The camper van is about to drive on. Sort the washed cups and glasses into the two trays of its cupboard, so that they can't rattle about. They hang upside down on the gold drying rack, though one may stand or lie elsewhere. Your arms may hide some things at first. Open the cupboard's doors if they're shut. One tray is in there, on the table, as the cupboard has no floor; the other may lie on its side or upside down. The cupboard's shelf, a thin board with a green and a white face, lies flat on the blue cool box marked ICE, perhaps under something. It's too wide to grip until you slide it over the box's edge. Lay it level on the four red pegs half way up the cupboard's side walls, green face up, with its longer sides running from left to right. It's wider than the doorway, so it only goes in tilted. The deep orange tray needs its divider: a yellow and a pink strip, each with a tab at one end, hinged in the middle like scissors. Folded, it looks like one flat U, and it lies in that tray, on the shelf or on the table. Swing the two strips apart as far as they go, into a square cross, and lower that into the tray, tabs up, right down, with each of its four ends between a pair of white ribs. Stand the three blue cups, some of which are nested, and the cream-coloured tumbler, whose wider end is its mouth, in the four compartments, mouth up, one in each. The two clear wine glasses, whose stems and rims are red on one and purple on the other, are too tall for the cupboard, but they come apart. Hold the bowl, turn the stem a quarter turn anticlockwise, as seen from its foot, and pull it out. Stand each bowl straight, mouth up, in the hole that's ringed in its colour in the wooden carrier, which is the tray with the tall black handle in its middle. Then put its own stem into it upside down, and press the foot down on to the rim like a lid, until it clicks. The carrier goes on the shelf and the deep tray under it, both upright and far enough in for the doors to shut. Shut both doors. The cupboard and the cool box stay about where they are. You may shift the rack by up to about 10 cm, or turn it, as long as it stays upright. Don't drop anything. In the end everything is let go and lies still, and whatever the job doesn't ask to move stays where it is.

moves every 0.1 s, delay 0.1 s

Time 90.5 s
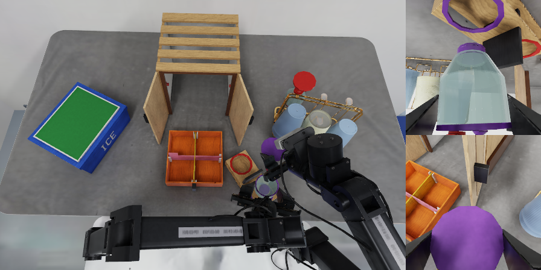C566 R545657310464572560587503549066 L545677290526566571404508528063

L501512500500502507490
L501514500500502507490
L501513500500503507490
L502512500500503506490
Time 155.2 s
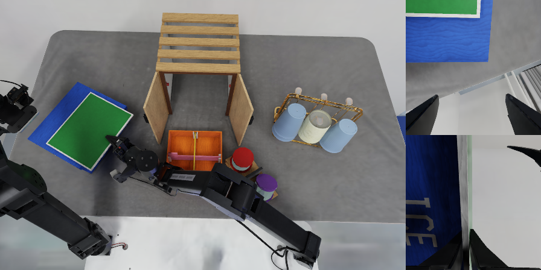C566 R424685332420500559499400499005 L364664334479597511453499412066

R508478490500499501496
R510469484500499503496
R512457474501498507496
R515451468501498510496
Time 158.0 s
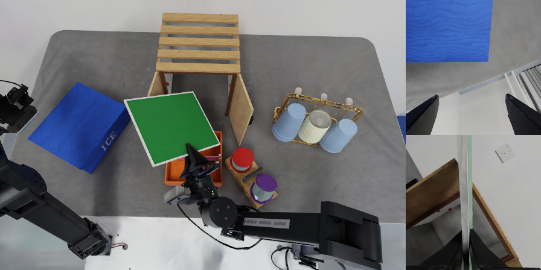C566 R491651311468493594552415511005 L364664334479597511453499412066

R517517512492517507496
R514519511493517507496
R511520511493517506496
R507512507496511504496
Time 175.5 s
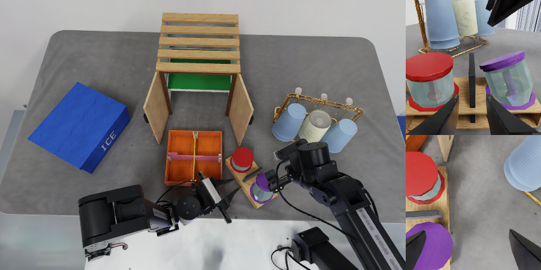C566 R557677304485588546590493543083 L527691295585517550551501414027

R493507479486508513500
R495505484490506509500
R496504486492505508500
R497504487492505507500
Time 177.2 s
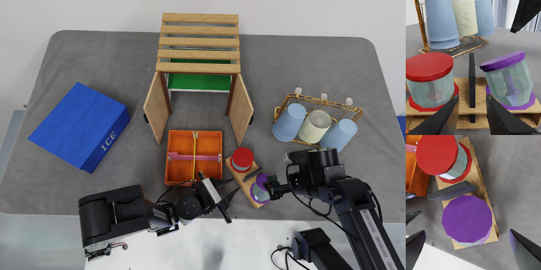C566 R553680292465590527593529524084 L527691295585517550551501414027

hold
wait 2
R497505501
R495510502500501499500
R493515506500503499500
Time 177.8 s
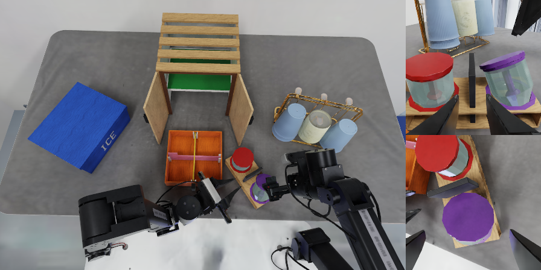C566 R551683292465590525592530524084 L527691295585517550551501414027

R493518509501504498500
R493518510502503498500
R494517510502502499500
R496513509
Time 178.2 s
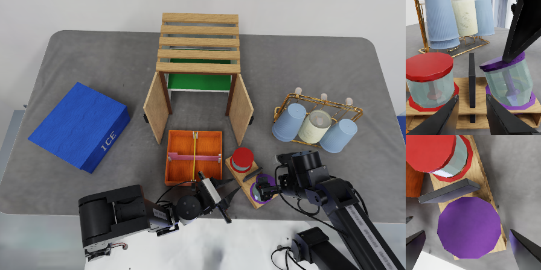C566 R548690293467591525593528521084 L527691295585517550551501414027

R497510508
R499504506
R500501504
R501500503502501499460
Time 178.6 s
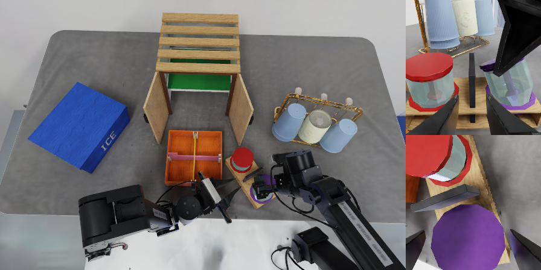C566 R547693295466591525593529521084 L527691295585517550551501414027

R501500503501501499460
R502500503501501499470
R501499503501500499476
R501499503501500499476
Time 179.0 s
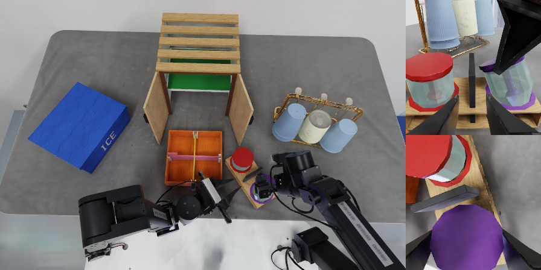C566 R547693295467591526594528521066 L527691295585517550551501414027

R501499502501500500476
R501500502
R501500502
hold
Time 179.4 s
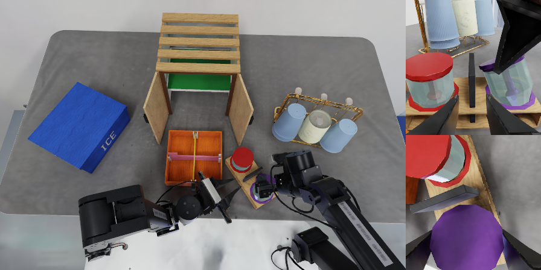C566 R547693295467591526594529520066 L527691295585517550551501414027

hold
R500498502
R500497501
R500495501503500499490
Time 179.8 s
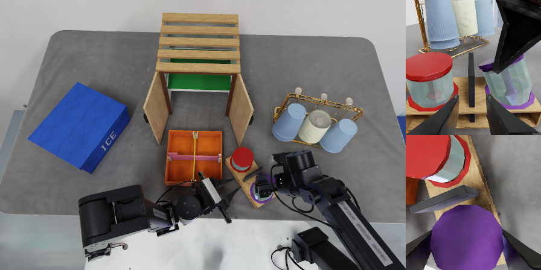C566 R547693295467591526594528520066 L527691295585517550551501414027

R499494499505500498490
R499494498508500498490
R499496496509501498490
R498497495511501497490
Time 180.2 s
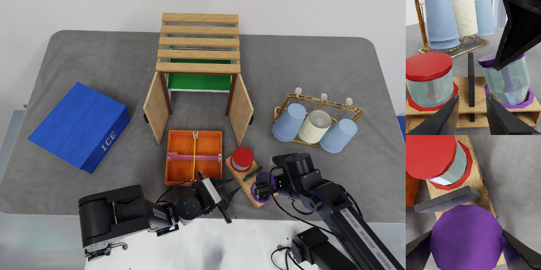C566 R547691295470588536594522524066 L527691295585517550551501414027

R498498496511501497490
R499498496511501497490
R499498496512502497490
R499498496512502497490
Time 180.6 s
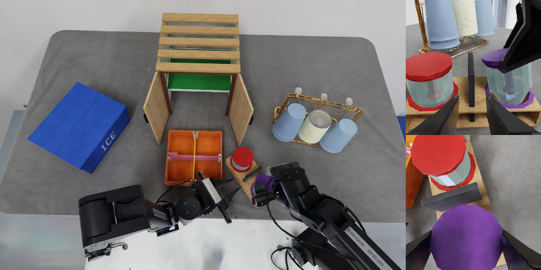C566 R547690293474584548595514528066 L527691295585517550551501414027

R500498497512502497490
R500498497512502497490
R500498497512503497490
R502498499510503497490
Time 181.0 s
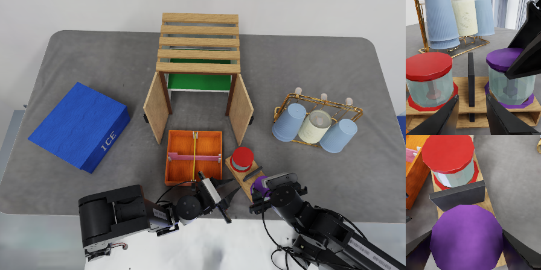C566 R545690292478577560595504530066 L527691295585517550551501414027

R502498499508503498490
R503499500505502499490
R503499500
R503499500
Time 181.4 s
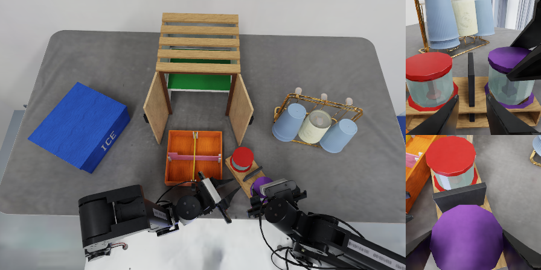C566 R545690291480571567596499529066 L527691295585517550551501414027

R502500500
R503500500
R502500500
R502500500
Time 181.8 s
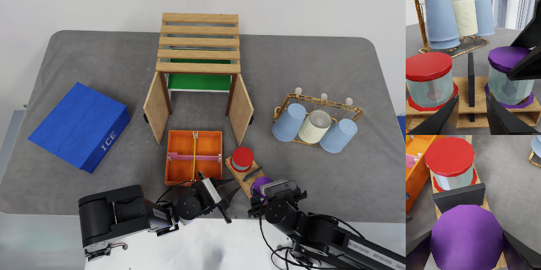C566 R546690291481571568596499529066 L527691295585517550551501414027

hold
hold
hold
hold
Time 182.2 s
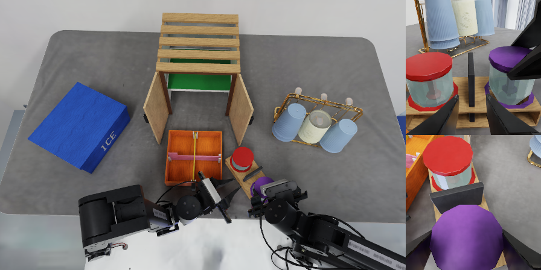C566 R546690291481571568596499528066 L527691295585517550551501414027

R500500501
R501502501
R500503501
R499504500
R498504500
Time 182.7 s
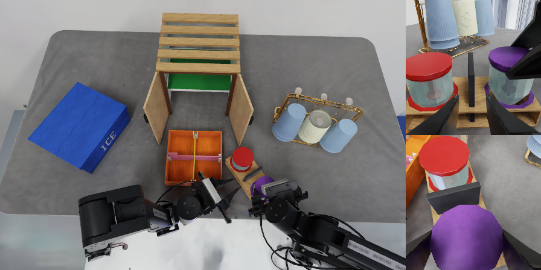C566 R547690292482571568596499527066 L527691295585517550551501414027

R498504500
R498504500
R498503499
R498502499
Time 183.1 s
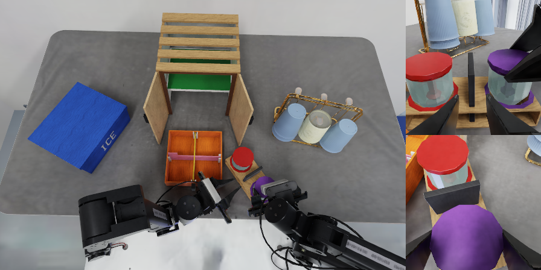C566 R547691292482571568596499527066 L527691295585517550551501414027

R498502499
R498502499499499500516
R499501499499499500516
R499501499499499500512
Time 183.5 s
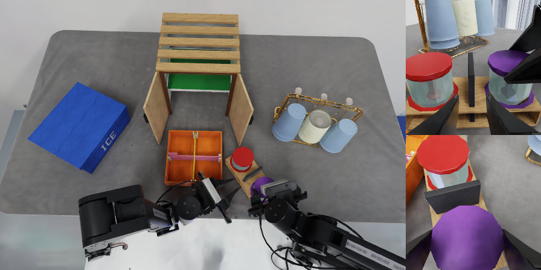C566 R546691292482571568596499527078 L527691295585517550551501414027

R499502498
R499502498
hold
hold
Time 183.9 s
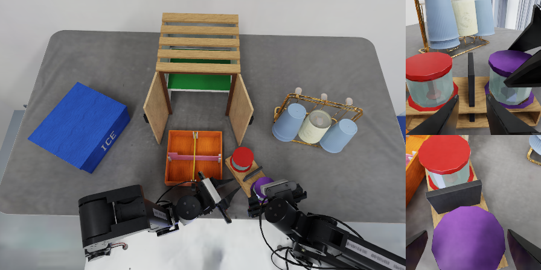C566 R546692292481571568596499527080 L527691295585517550551501414027

hold
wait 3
R500496500
R500492500
R500485499
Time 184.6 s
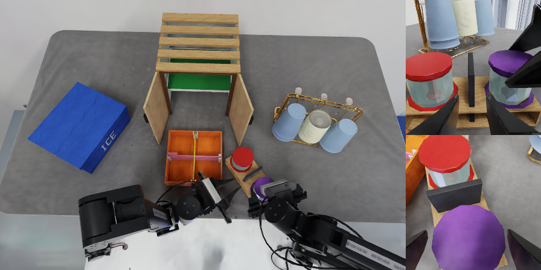C566 R546690292481571567596499528080 L527691295585517550551501414027

R501481498
R505478499501502500500
R509476500501504500500
R519478509502507499500
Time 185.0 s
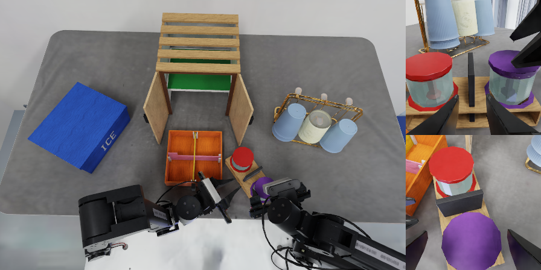C566 R547682291481571567596500528080 L527691295585517550551501414027

R526481516503510499500
R529487520503510498500
R528491522503509498500
R527492524503508499500
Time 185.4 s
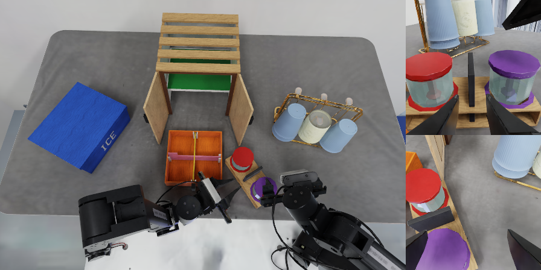C566 R558677298494570571599498511080 L527691295585517550551501414027

R514494516503503500500
R514495515503503500500
R522495519503506500500
R529493524504508500500
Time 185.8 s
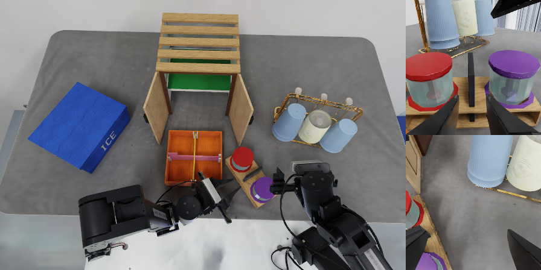C566 R566676303500568573600498503080 L527691295585517550551501414027

R517494517504503500500
R517494516504502500500
R525494519504504500500
R531493522505506499500
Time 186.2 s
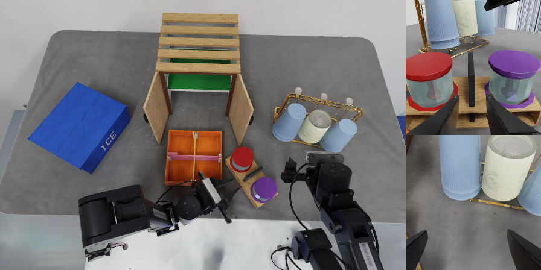C566 R578675310508566575600497491080 L527691295585517550551501414027

R518493516504503500500
R519492515504502500496
R527492516505504500500
R533492519506505500500
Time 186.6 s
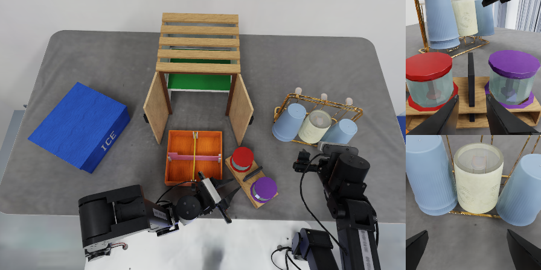C566 R588674315514564575599498484077 L527691295585517550551501414027

R521492514505502500500
R520492513505501500500
R522492513504502500500
R523493513504502499500
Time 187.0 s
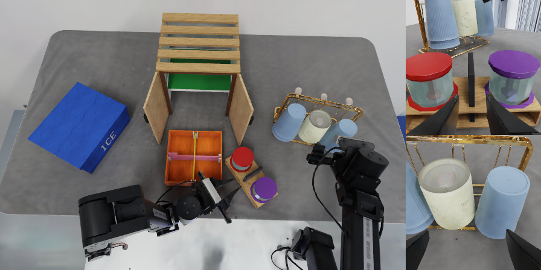C566 R596674319516562577598499479077 L527691295585517550551501414027

R518492511504502499500
R512493509504501499500
R510494507503500500500
R510495506503500500500
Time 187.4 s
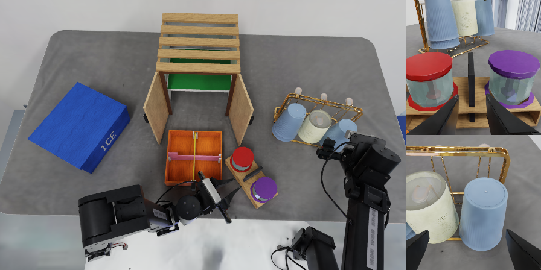C566 R603673322520560577597500475077 L527691295585517550551501414027

R509495506
R508494506503500499500
R507494505
R507495505502500499500
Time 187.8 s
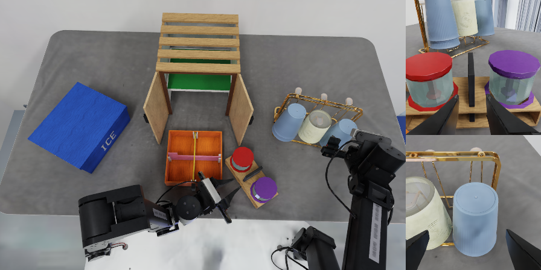C566 R607673323520560578597501474077 L527691295585517550551501414027

R507495505503500500500
R505496504
R502496504
R501496503
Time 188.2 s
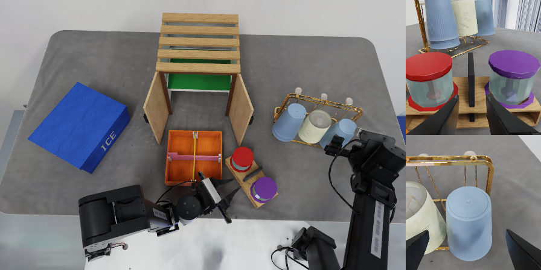C566 R609673324521559578596501474077 L527691295585517550551501414027

R501496502
R500496502
R500497502
R500497502
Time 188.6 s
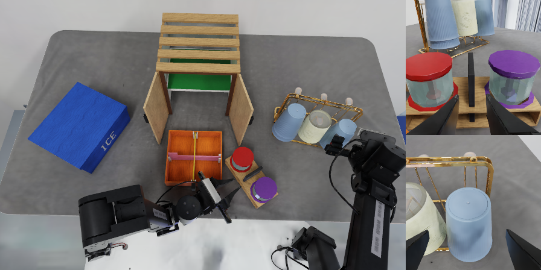C566 R609672324520558579597501474077 L527691295585517550551501414027

R500498501
hold
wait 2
L505501503
L509501506500499499500
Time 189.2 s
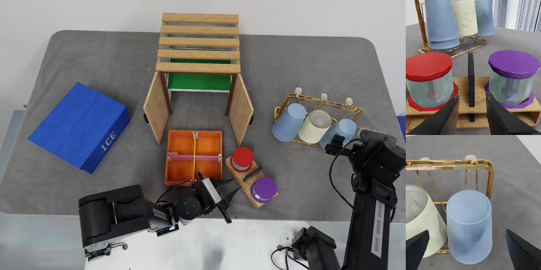C566 R609672324520558579597501474077 L527691295585517550551500414027

L513504510
L515505512499498501500
L515505512
L514507511
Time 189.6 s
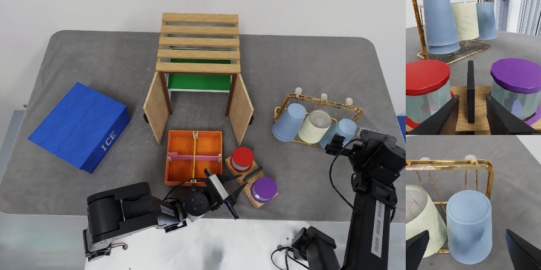C566 R609672324520558579597501474077 L533691298584516552552500415027

L510507510
L508506508
L505504504500500501473
L502504501500500501474
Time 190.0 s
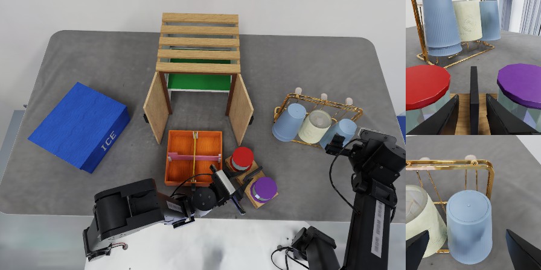C566 R609672324520558579597501474077 L537692301583516553553500415013

L500504501500500501488
L500504501499500501493
L500504501499500500493
L500504501500500501493
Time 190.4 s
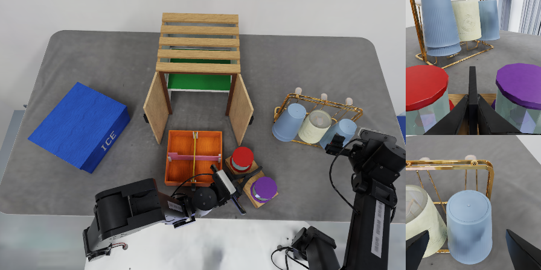C566 R609672324520558579597501474077 L537692301584516552553500415008

L500503501
L499504501
L499503501
L499503501
L499497501
L499490501
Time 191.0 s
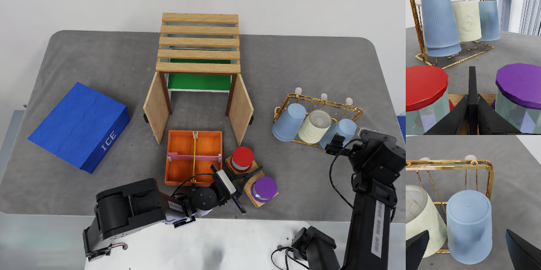C566 R609672324520558579597501474077 L537692301584516552553500415008

L499479500
L500467499
L499455498501497497493
L499445497501495495493
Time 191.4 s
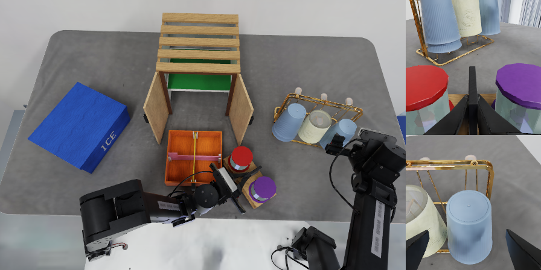C566 R609672324520558579597501474077 L535688301582525552553502415008

L495444499500491495493
L490450502499487496493
L483458510499482498493
L479461514499480498493
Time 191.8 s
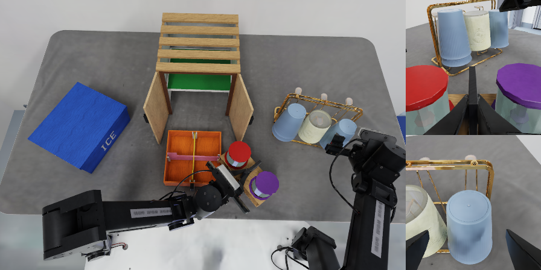C566 R609672324520558579597501474077 L531675301573528562564502424008

L475463520500479497493
L473464523501480497493
L480470518501485496493
L478472518502486495493
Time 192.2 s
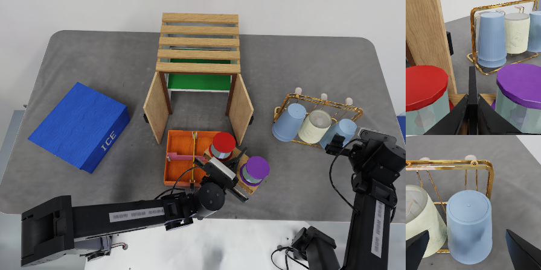C566 R609672324520558579597501474077 L522669309555533577580505440008

L474472519503486494493
L473471521504485494493
L471472522505484493493
L471474522505485493493
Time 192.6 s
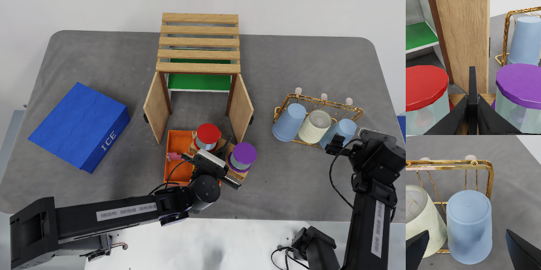C566 R609672324520558579597501474077 L512666315542533585588507454008

L469474523506485493493
L471477527506485493493
L474479530507484493493
L478479529507485492493
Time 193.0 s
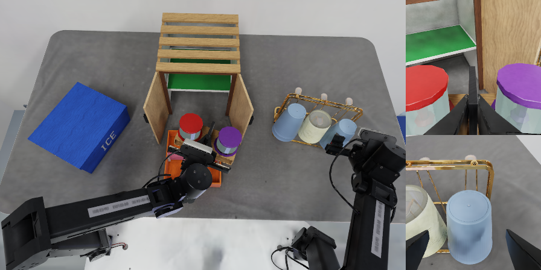C566 R609672324520558579597501474077 L502664324529530591594507468008

L486479529508487492493
L492478527508489492493
L494478523508490492493
L495478519507491493493
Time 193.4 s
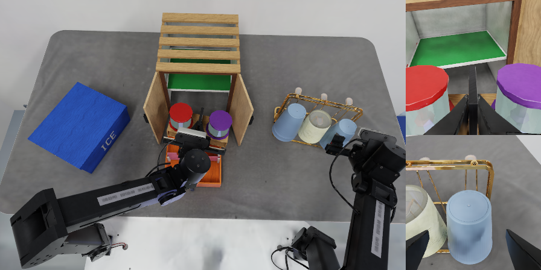C566 R609672324520558579597501474077 L497663335515526596598506483008

L496479514507493493493
L497480511506494493493
L498481510506495493493
L499481510506495494493
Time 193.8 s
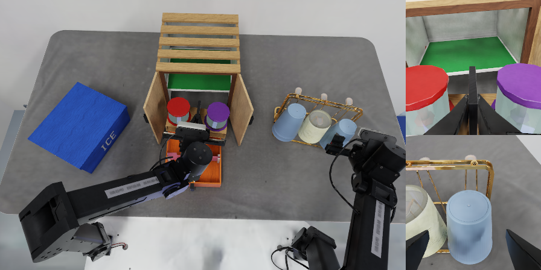C566 R609672324520558579597501474077 L496663339510524597599506488008

L498481510506495494493
L498480510506495494493
L498480509507495494493
L499481507506495494493
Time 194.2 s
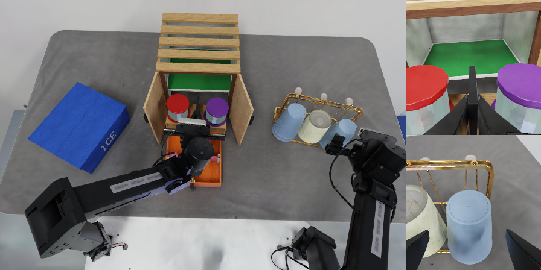C566 R609672324520558579597501474077 L496663342507523597600505492008

L500481504506496494493
L499481503505497494493
L499482502505498494493
L500482501505498494493
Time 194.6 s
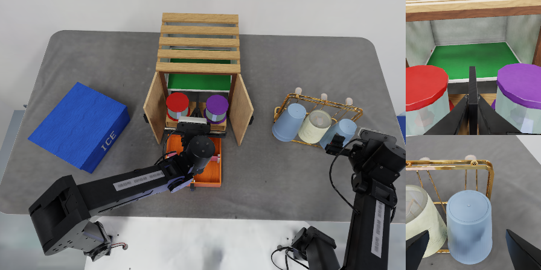C566 R609672324520558579597501474077 L495663344504521598600505494008

L500482501505498494493
L500482501505498494493
L500485500504499496493
L500490500502500497493
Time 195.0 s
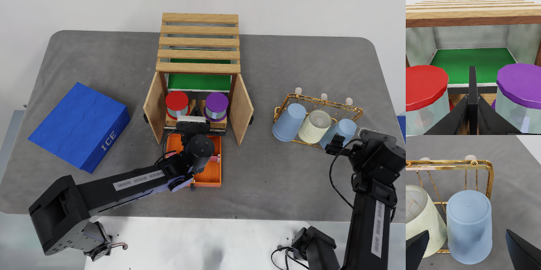C566 R609672324520558579597501474077 L495660344504518598600501496008

L501495500
hold
hold
hold
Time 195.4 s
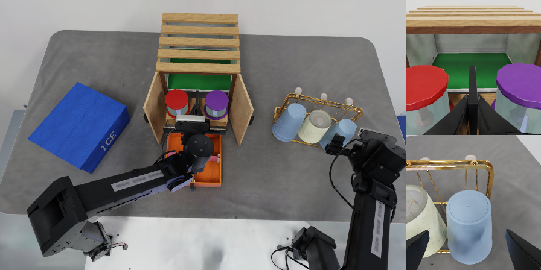C566 R609672324520558579597501474077 L495659344504517598600500496008

L500496503
L501494506499500500493
L501493513
L501496519
L501501527
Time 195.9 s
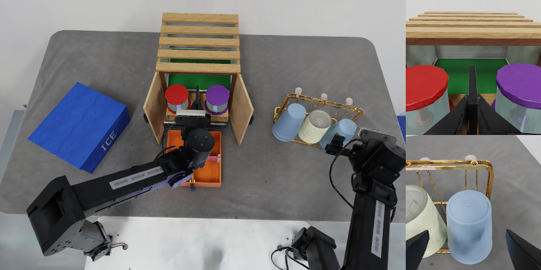C566 R609672324520558579597501474077 L496654348503517599600498497008

L502504532497501502493
L501505534498502503493
L502505534498502502493
L502505532
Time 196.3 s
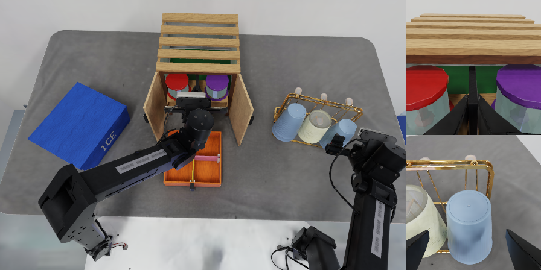C566 R609672324520558579597501474077 L496655359503518598600499497008

L503504531
L502505528
L502506526
L502507521
